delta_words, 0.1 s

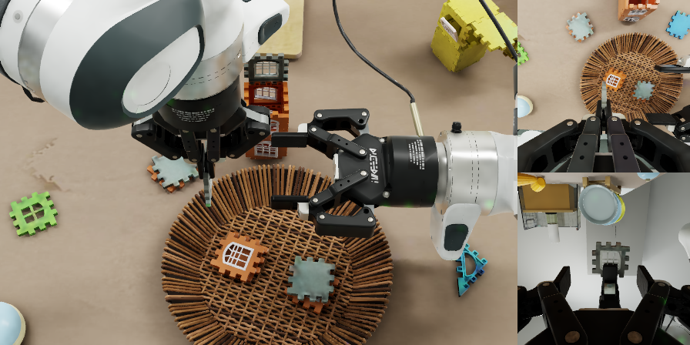R 17 687 405, -100 1 2, -2 1 -100, 72. L -54 661 395, 1 100 0, 100 -1 1, 6. Camera 867, 0 86 51, 100 0 0

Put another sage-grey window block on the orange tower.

R right 4 up 7 near 6 tipnear 1 ccw 1 tipleft 1 open 1 L right 0 tipaway 0 close 6
